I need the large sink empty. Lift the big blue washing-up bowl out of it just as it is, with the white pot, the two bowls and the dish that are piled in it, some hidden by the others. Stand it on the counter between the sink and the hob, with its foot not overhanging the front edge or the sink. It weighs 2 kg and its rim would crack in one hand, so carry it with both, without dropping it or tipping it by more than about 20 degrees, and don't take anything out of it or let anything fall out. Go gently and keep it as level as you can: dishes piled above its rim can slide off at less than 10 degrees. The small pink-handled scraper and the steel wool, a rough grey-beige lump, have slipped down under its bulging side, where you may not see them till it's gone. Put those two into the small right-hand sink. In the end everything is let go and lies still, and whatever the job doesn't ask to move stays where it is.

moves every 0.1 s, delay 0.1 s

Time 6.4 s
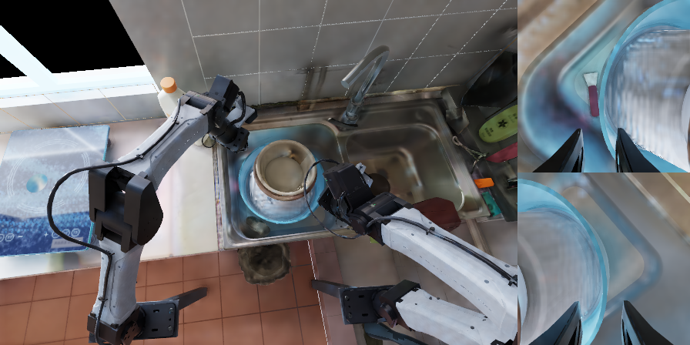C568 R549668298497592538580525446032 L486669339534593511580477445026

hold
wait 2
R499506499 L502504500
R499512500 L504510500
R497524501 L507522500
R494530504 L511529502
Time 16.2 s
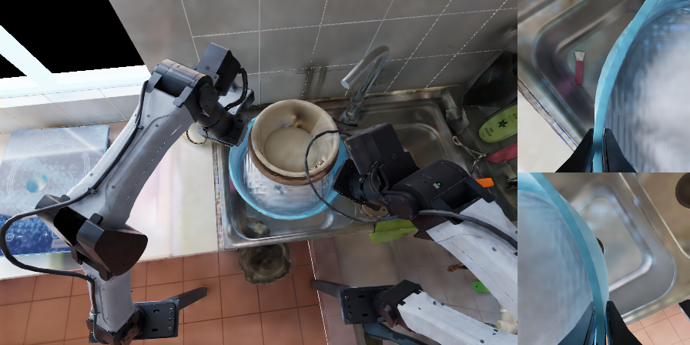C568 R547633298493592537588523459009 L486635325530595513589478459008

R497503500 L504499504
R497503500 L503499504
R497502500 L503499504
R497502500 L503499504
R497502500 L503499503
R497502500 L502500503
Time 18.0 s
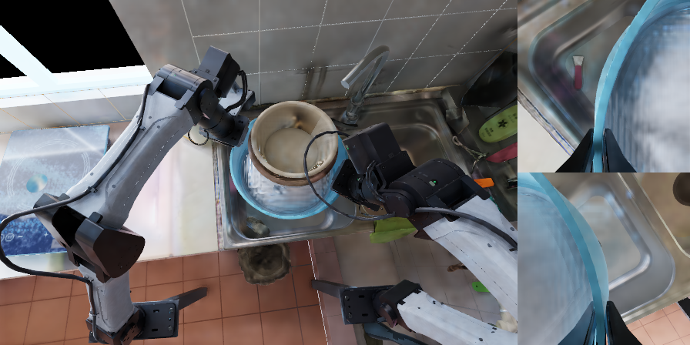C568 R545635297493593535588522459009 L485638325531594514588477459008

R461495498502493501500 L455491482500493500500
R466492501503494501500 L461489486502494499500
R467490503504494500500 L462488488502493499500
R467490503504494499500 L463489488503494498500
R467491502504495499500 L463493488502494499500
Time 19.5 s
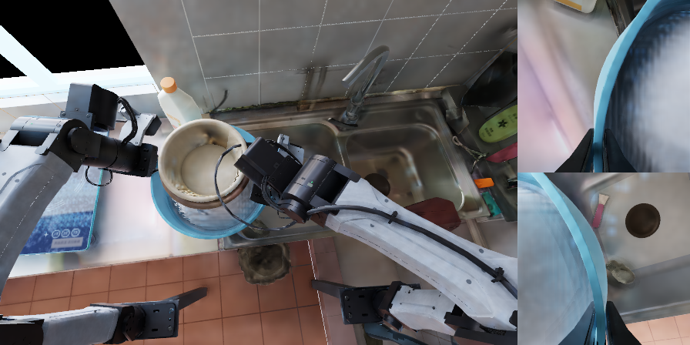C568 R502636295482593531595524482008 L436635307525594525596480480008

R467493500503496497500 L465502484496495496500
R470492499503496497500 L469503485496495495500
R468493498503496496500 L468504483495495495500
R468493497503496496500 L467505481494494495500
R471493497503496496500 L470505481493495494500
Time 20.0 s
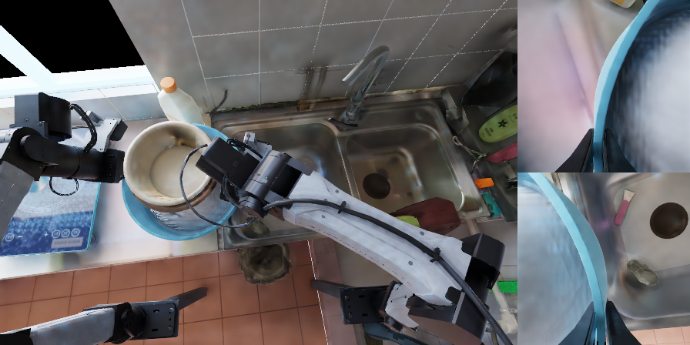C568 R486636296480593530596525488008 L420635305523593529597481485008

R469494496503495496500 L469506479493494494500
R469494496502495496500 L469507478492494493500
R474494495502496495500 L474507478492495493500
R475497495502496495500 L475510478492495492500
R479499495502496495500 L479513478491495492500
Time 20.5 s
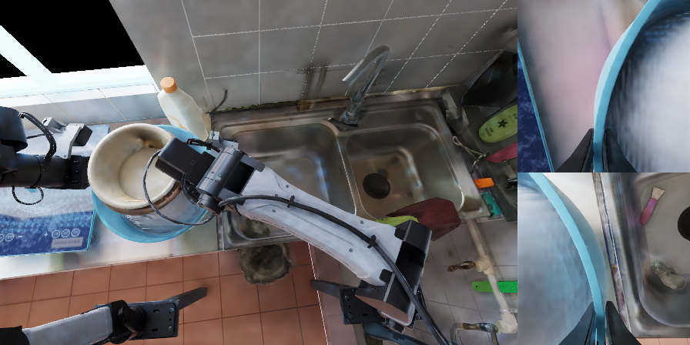C568 R470637297477593529596526494008 L404635301519593532598483491008

R487498494502497495500 L489514480491496491500
R493502494502498494500 L495519482490497490500
R499506495502498494500 L500524483490498489500
R502504496502499494500 L504523485490498489500
R505506497502499494500 L507525487490498489500
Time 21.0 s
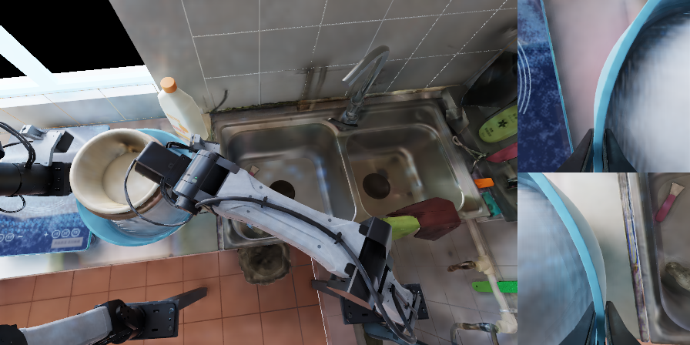C568 R464640296476593527597526497008 L397637298518593533598484494008

R506507498503500495500 L508525489491498490500
R507506499504500495500 L509523490491498490500
R506506499504500495500 L508523490491498490500
R506504499504500496500 L508521490491498490500
R507505498504500495500 L508521489490498490500
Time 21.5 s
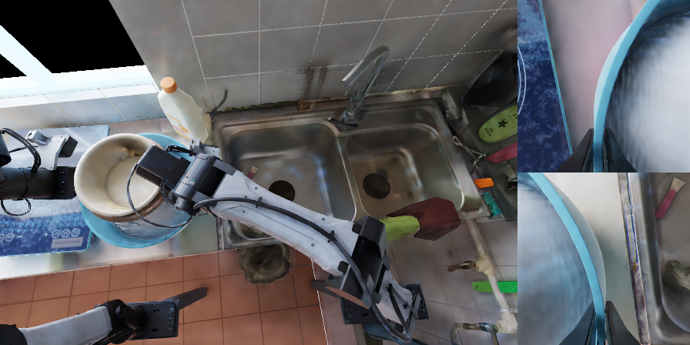C568 R463643296477594527597525497007 L397640298518593533598483494008

R508507497503500494500 L508522487489498490500
R510510497502499493500 L508523486488498490500
R511512496502499492500 L508525484487498490500
R511512496502499492500 L508525484487498490500
R511512496502499493500 L508525484487498491500
R511512496502499493500 L508525484487498491500
R511512496502499492500 L508525484487498491500
R511512495502499492500 L508525484487498491500
R511512495502499492500 L508525484487498491500
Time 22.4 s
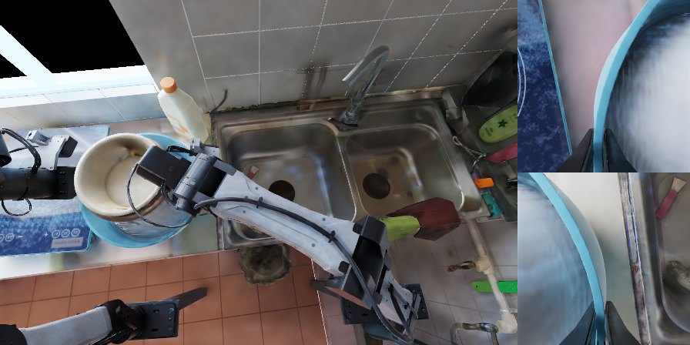C568 R463643296476593527597525497008 L397640299518592534598483494008

R511512495501499492500 L508524484487498491500
R511512495501499492500 L509523483487498491500
R512512494500499491500 L510521483487499492500
R513513492499499491500 L511518481487499493500
R513512491497499491500 L512514480488500494500
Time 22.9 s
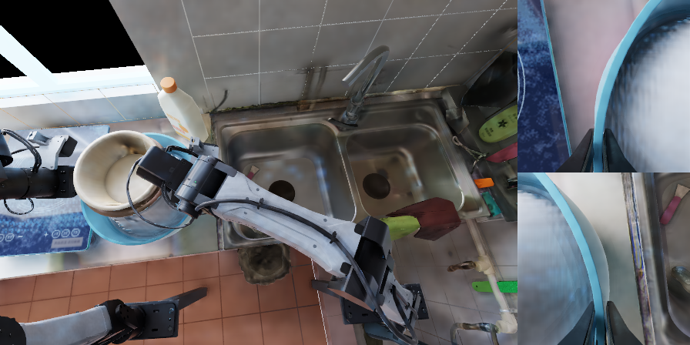C568 R463643297475592531596528496009 L396643300521592533598479496008

R512513490497498491500 L511511480489500495500
R512513490497498491500 L510508480490501496500
R512513490496498491500 L509508480490500496500
R511512490496498492500 L509508480490500497500
R511512491495498492500 L508508481490500497500
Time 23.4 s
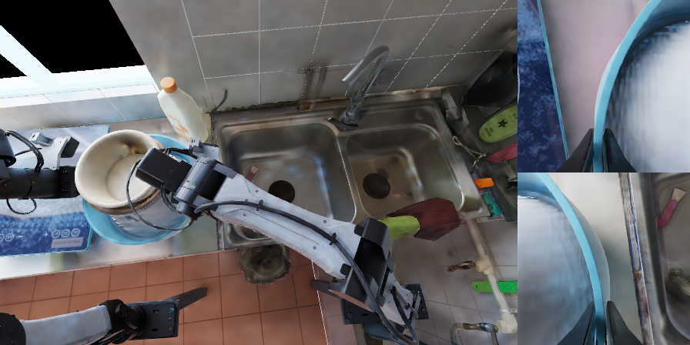C568 R463643297476591532596527497009 L396644300522592533598478496008

R511512491496498493500 L508508481490500497500
R511512492496498493500 L508508481490500497500
R511512492496498493500 L508508481490500497500
R511512492495498493500 L508507481490500497500
R511512491495498493500 L508507481490500497500
R511512491495498493500 L508507481490500497500
R511512492496498493500 L508507481490500497500
R511512492496498493500 L508508481490500497500
R511512492496498493500 L508507481490500497500
R500500500500500500500 L500500500500500500500
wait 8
R500500500500500500514 L500500499500500500514
R500501500500500500510 L500500499500500500510
R500499501500501501506 L499499500500500501506
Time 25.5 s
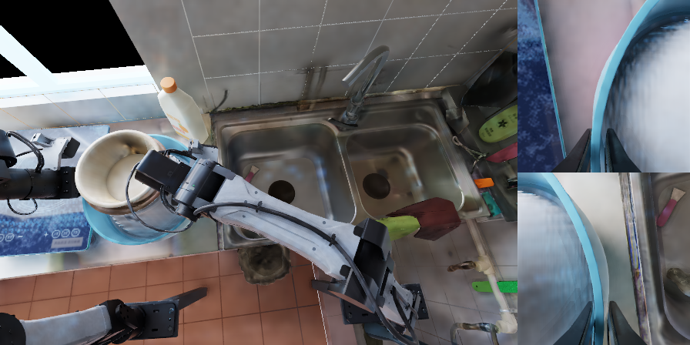C568 R463644293478593530597523501020 L398646298525592530597474497020

R500494512501505504500 L493493506503500504500
R501493516502506504500 L493493506503501504500
R500493514502505504500 L494493506503501504500
R500493514502505504500 L494493506503501504500
R499493513502505504500 L494493506503500504500
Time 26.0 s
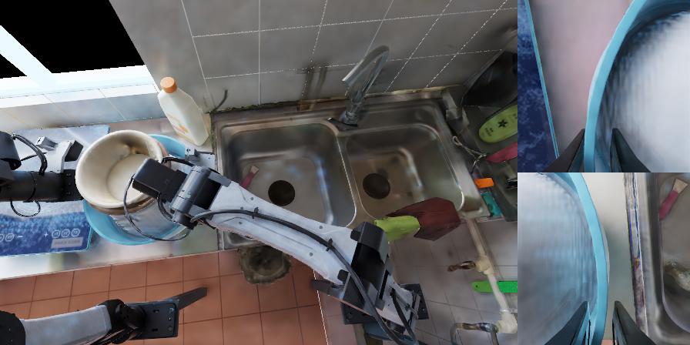C568 R463644293477593529597523501019 L398646298525592530597474497019

R499494510502504503500 L494493506503500504500
R499494507502503502500 L494494506503500504500
R498494505502502502500 L495496504502500503500
R497495503 L496498503502500503500
R497495502 L496499502502500503500
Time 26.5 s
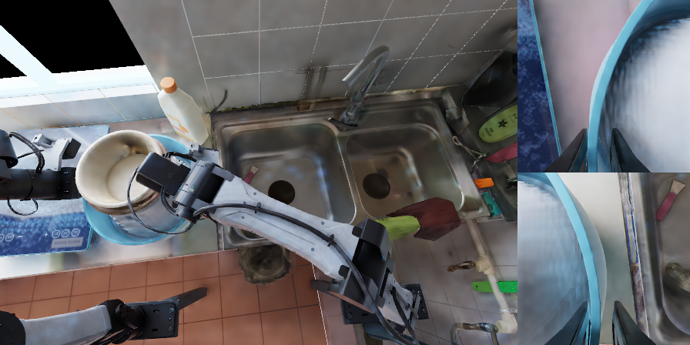C568 R463644295477593530597524498019 L397644299524592531597475497018

R497495501 L497499502
R497496500 L498499501
R497497500 L499499501
R497498499 L499499501
R497499499
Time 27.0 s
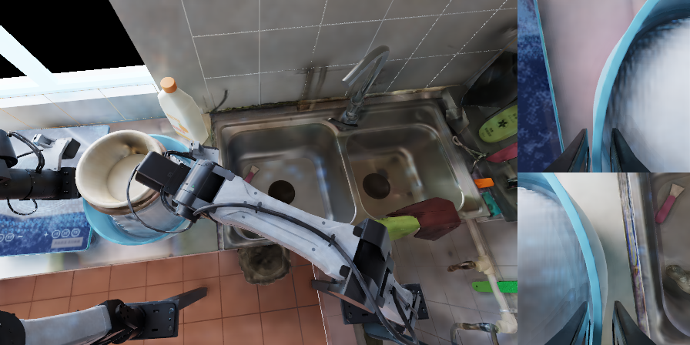C568 R463643295477592531597525497019 L397644299523592531597477497018

R498499499
R498499499
R498499499
R498499499 L501501498
L501502498
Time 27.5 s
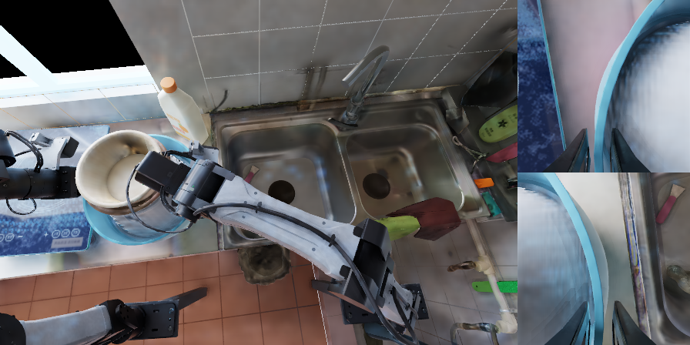C568 R463643296477592531597525497019 L396644300522592533597478497018

L501502498
R501493497 L500497497
R503487495 L499492495
R509476491500500500504 L495479491499500499505
R517468487 L491466488500500500505
R530471488499501498500 L483457486501497501506
R539475490498502499500 L477454484502494502500
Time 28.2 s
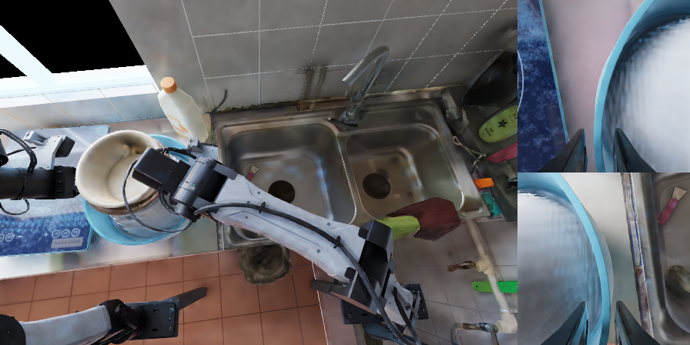C568 R464637295475592532596527497022 L394637298521592534598480496024

R540484492498503498500 L480462483501494501500
R543499500496504497500 L481469484501494501500
R544511511495506498500 L482474485500494501500
R548518516494507498500 L480473486501493502500
R540518522494506501509 L483476489501494502500
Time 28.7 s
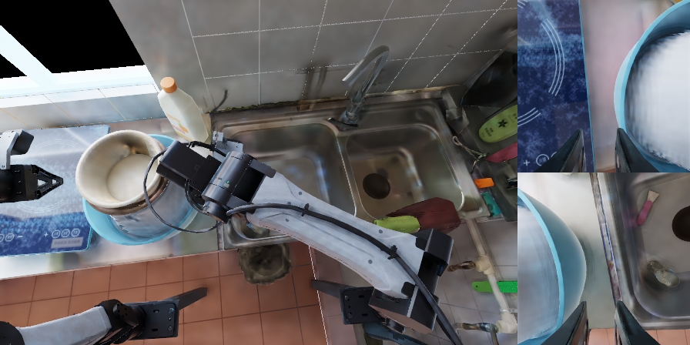C568 R480635297480593531596525489022 L386626294514591539599483503025

R529516524495505503509 L488481491501496502500
R522518527495504503505 L491486492500497501500
R515516518495502502500 L493489493
R514520517495501502506 L494490495
R515528519494501501506 L495492496
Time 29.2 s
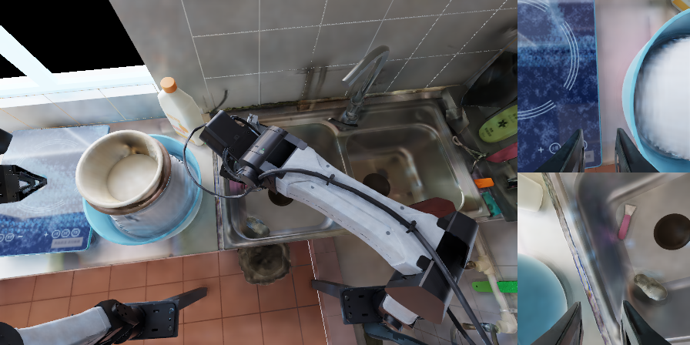C568 R489638309479593532593529478033 L383622292512591540599485505025

R518535524492503500500 L496492497
R515532519493502499500 L496493497
R512541518492502499505 L496493497
R509547516491501499505 L496495497
R511553520490502499500 L498498498
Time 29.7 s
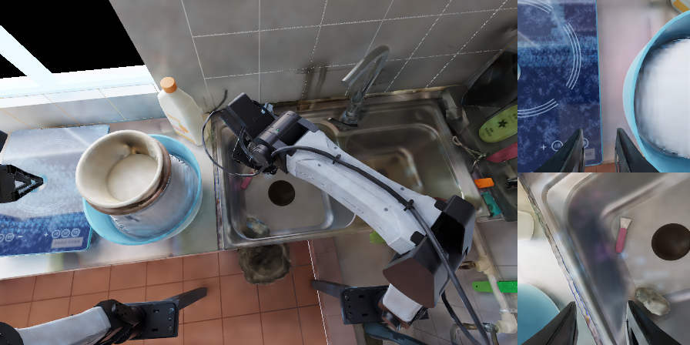C568 R494643319479593531590531470040 L382620292511591541599485506025

R512549515491502498500
R509551512491502499500
R505552509492502500500
R505559510491503500500
R506555506491502499500
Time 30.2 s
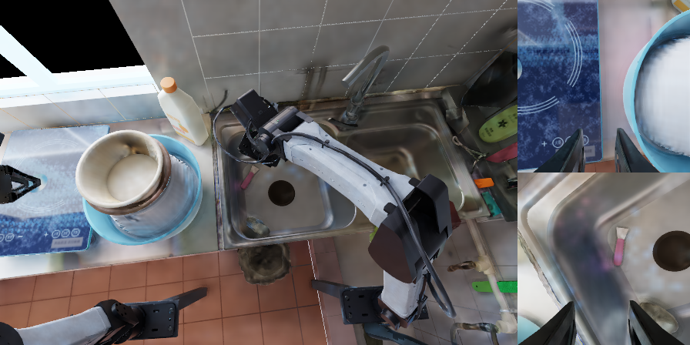C568 R497655328480594529588530463041 L382620291511591540599485507025

R505558503491503499505
R502558500491504500505
R500564500491505501500
R502558497491504500500
R502559494491504500500
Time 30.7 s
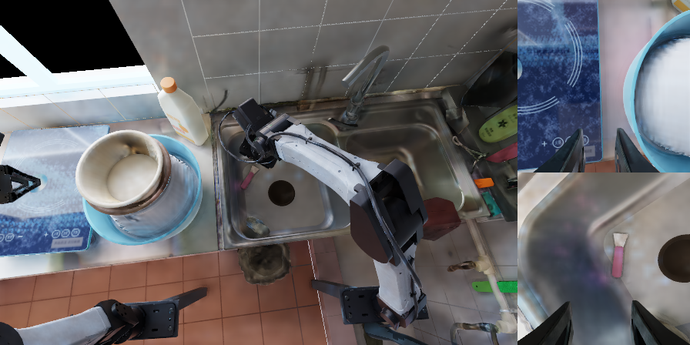C568 R496671332482595526586528458045 L382620291511591540599485507025

R499558493492504500500
R497563492492505501500
R499558489491504500500
R499555487491503500500
R499549486492502500500
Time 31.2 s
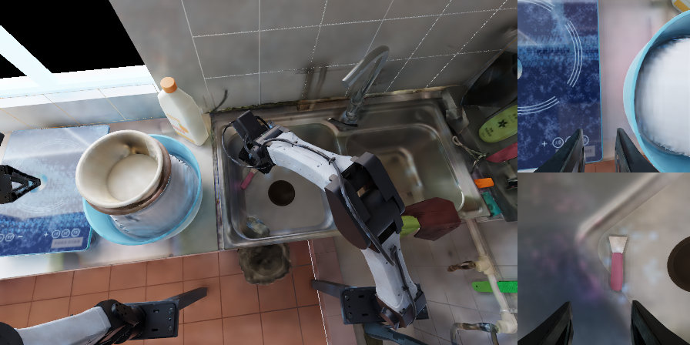C568 R495685334482595525583528452045 L382620291511591540599485507025

R498547487493502500500
R499545486492502499500
R500542484492501499500
R500537484493500499500
R499529486494500500500
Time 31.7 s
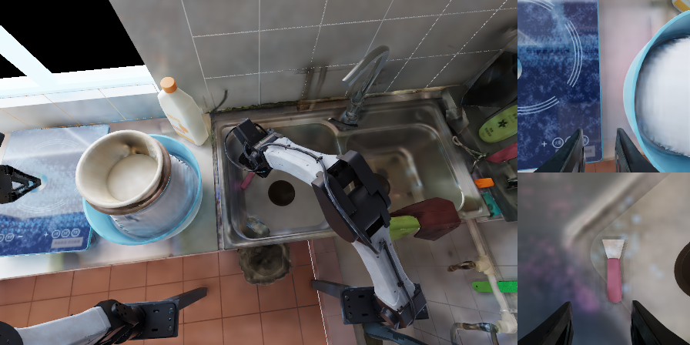C568 R495694334483595524581528449045 L382620291511591540599485507025

R498528485494499500500
R499530484493499499500
R500533482492499498500
R500533482492499498500
R499530484493499499500
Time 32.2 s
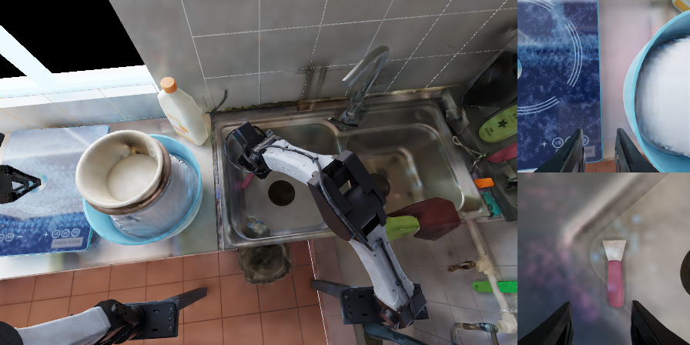C568 R494697334483596524581527448045 L382620291511591540599485507025

R498524486494499500500
R498521487494499500500
R499520487494499500500
R499520486494499499500
R499520486494499499500
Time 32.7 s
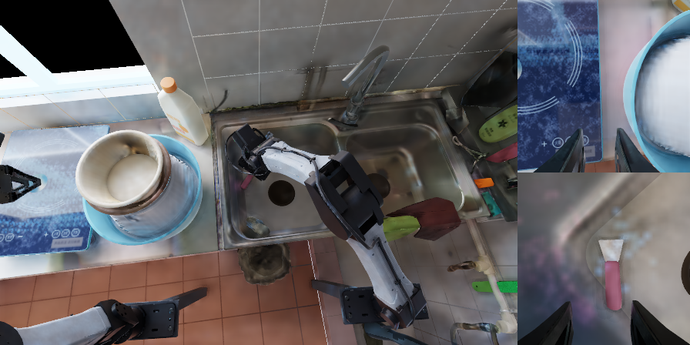C568 R494698334483596524580528447045 L382620291511591540599485507025

R499520486494498499500
R500517487495498499500
R500510492496499500500
R501503496
R502501498
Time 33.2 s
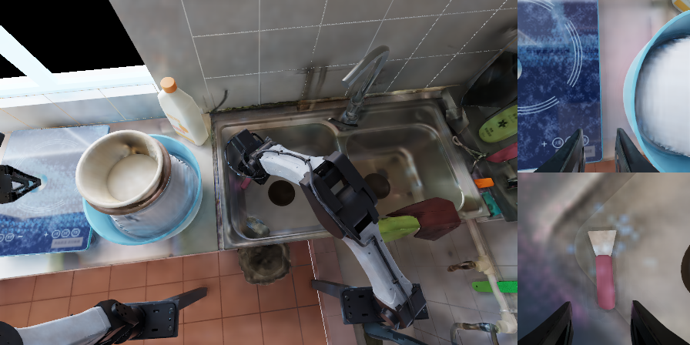C568 R493703331482597519581525447045 L382620291511591540599485507025

R502501498
R503501499
R503501499
R503501499
R503501499
R502501499
R502501499
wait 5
R499505499497500500500
R497510499493500500500
R493520498488500501500
R490524499485500502500
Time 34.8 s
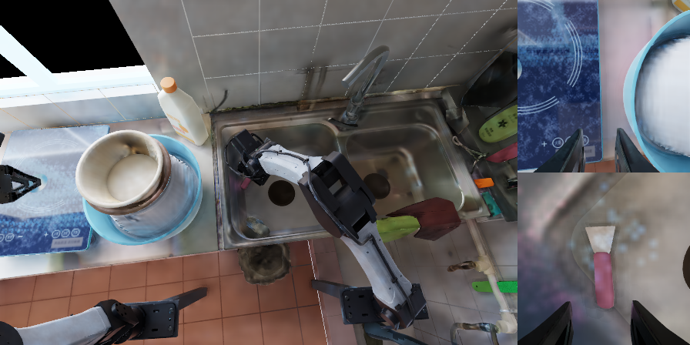C568 R492706330482597515581523447045 L382620291511591540599485507025

R493520498486501502500
R498517496488501501500
R501513496492502501500
R500511499494502501500
R500509500496501501500
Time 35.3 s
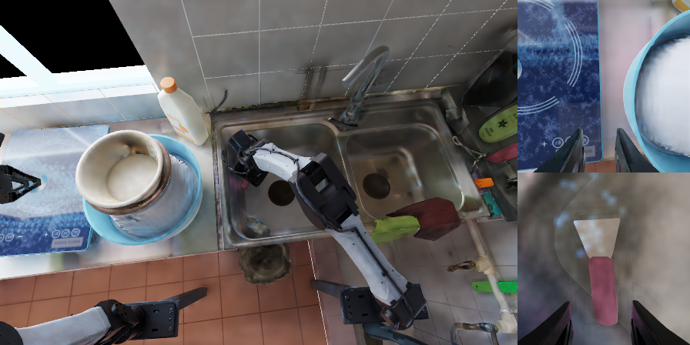C568 R490715329481598503581517444045 L382620291511591540599485507025

R499508503497501501500
R500504503
R500503504
R500504504
R500505504
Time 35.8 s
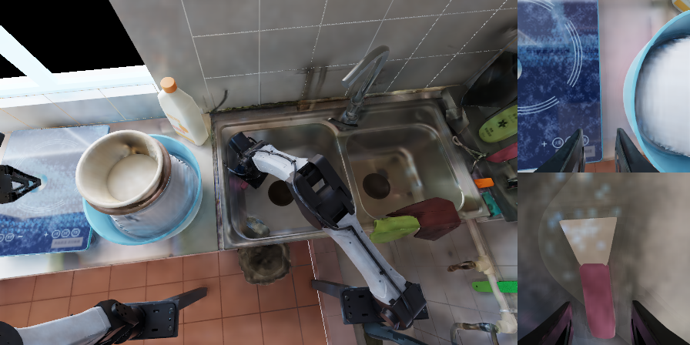C568 R489718329481598501581516444045 L382620291511591540599485507025

R500505504
R500503504
R501503503
R501503503
R501503502
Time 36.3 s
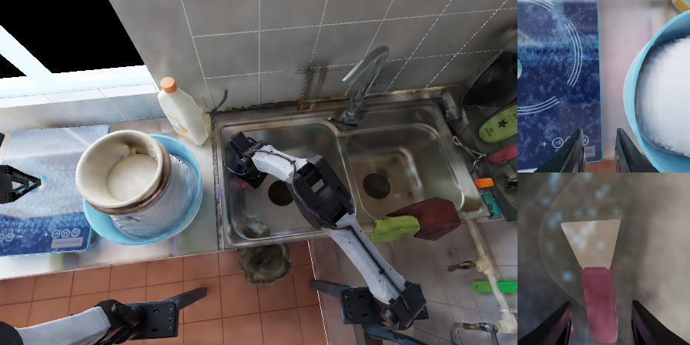C568 R489719329481598501581516444045 L382620291511591540599485507025

R501503503
R502503502
R502503501
R502503500
R502503499
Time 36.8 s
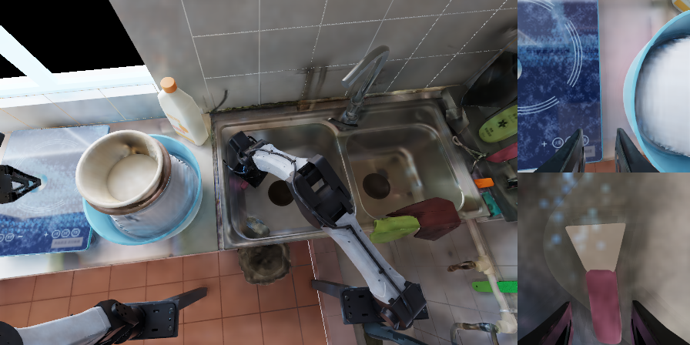C568 R488719330480598501581517443045 L382620291511591540599485507025

R502503499
R502503499
R502503499
R502503499
R502503499500500499460
R502502499500500499460
R500501500500500500476
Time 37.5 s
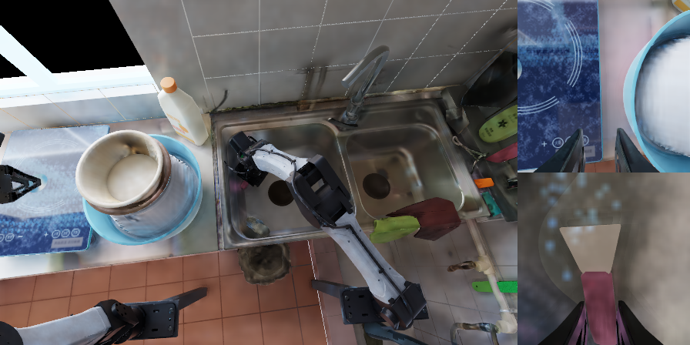C568 R489719330480598500581516443021 L382620291511591540599485507025

R500500500500500500480
R500500500500500500480
R500500500500500500480
R502494499
R504487498
R511470492
R518452487
R527434480
R526416485504499502490
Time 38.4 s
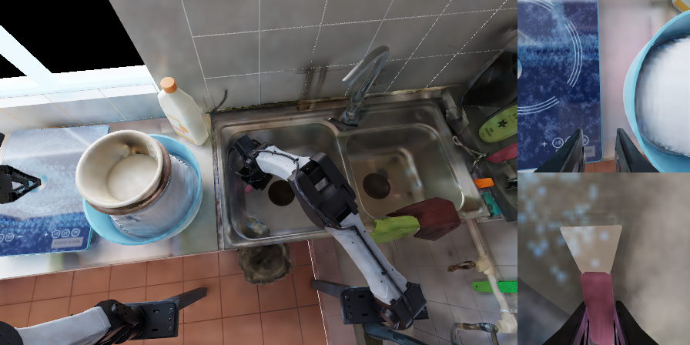C568 R497718322485599495580509441021 L382620291511591540599485507025

R511422498507499505490
R510419500509498506490
R515422494508497505490
R530422481505497503490
R521433492506497504490
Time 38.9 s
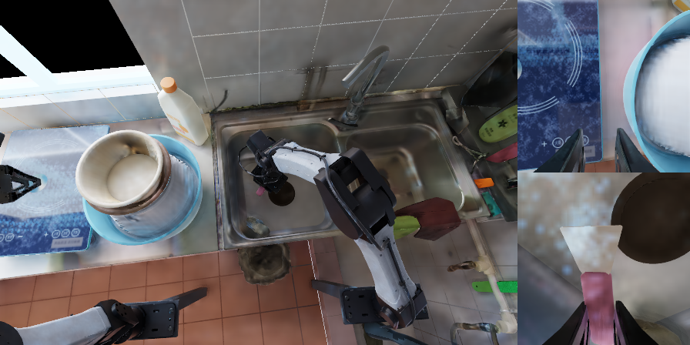C568 R507697316484599496579510440021 L382620291511591540599485507025

R524432492506497504490
R532436489505496503490
R547434480503496502490
R547437485503496503490
R544444489504496503490
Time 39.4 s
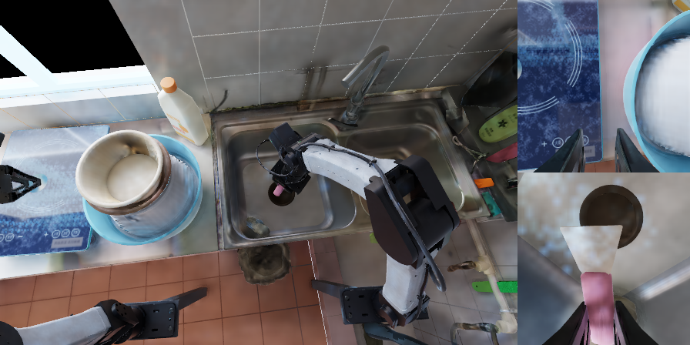C568 R522680313483599499578513439021 L382620291511591540599485507025

R539454489503495502490
R527465487502494502490
R528468489502494502490
R532468491503494503490
R539466492503495503490
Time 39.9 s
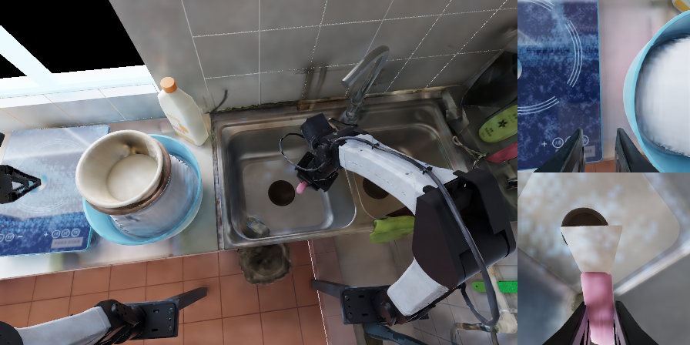C568 R537673312484599498578512439021 L382620291511591540599485507025

R530468493504495503490
R529471494504494503490
R530474494503493503490
R538476495503494503490
R530476496504494503490
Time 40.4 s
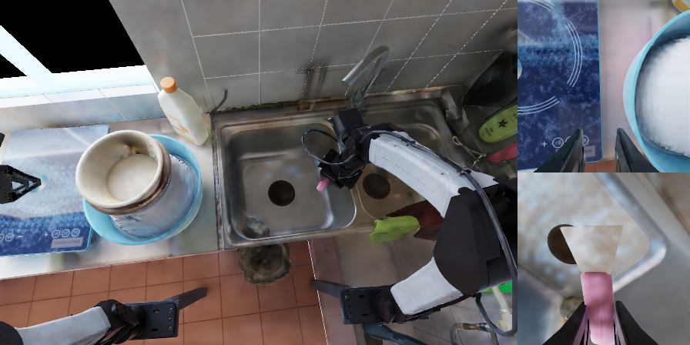C568 R553670313483599498577512437021 L382620291511591540599485507025

R529476496504493503490
R529477497504492503490
R535477498504493503490
R529477499505494503490
R527478501505494502490
